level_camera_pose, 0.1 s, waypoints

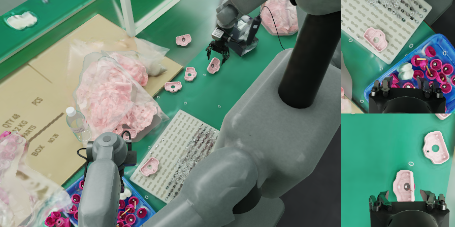R 224 1050 944, -2 100 1, -86 -2 51, 74. L -181 975 293, 0 100 0, 9 0 -100, 58. Camera 1108, 0 86 52, 100 0 0
R556762486498600501414498551074 L455744323500600500509500400058

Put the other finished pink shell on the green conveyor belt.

R556767486498600500414498550074 L455744323499600500508500400059
